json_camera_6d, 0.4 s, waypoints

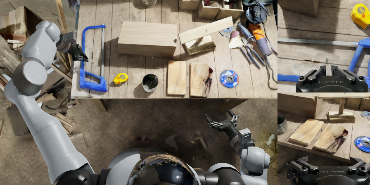R 375 91 1078, -22 -57 79, 96 -28 7, 102. L -285 -182 1229, 38 24 89, 11 95 -31, 13. Camera 1169, 0 -30 -95
{"right": {"position": [0.375, 0.091, 1.078], "rotation": [-0.180, -0.773, -0.609, 0.959, -0.277, 0.068], "gripper": 0.102}, "left": {"position": [-0.285, -0.182, 1.229], "rotation": [0.918, -0.210, -0.336, 0.105, 0.947, -0.305], "gripper": 0.013}}

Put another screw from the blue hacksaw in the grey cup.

{"right": {"position": [0.375, 0.091, 1.078], "rotation": [-0.180, -0.773, -0.609, 0.959, -0.277, 0.068], "gripper": 0.102}, "left": {"position": [-0.285, -0.184, 1.236], "rotation": [0.918, -0.205, -0.340, 0.100, 0.949, -0.300], "gripper": 0.014}}
